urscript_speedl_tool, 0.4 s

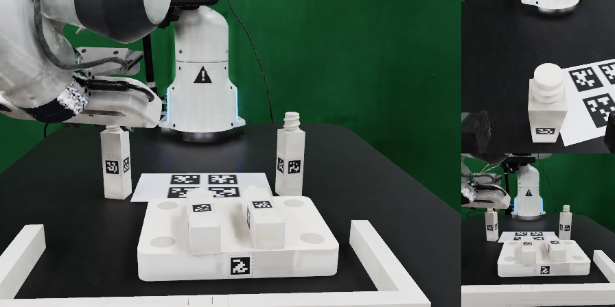R -175 140 630, 17 54 82, 98 0 -21, 66. Camera 261, 0 28 96, 100 -1 0

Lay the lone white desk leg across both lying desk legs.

speedl(in_tool([-0.009, -0.001, 0.075, 0.00, -0.01, 0.00]), a=5)
rq_move(43)
